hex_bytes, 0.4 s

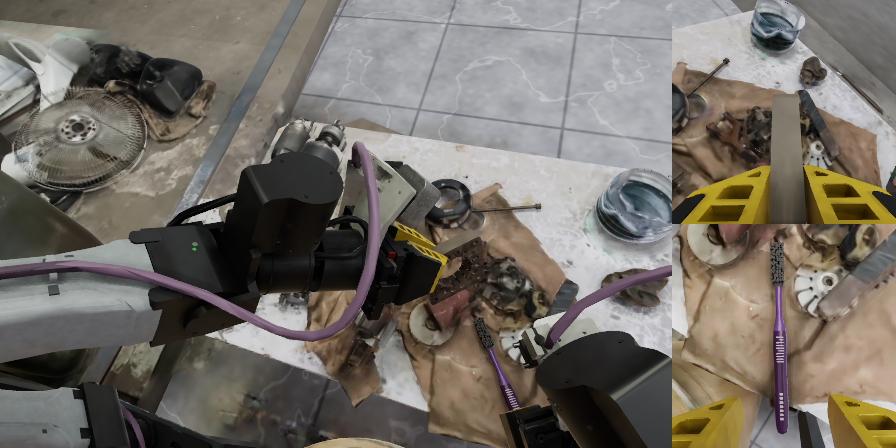R 125 457 43, -11 91 41, 97 1 24, 44. L 31 413 188, 84 51 19, 41 -35 -84, 15. Camera 561, -14 86 49, 99 16 0

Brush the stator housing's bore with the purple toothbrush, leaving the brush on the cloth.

7FF7FB7FF7FA7FC7F98C37F78077FB7FC7FE80DFFF
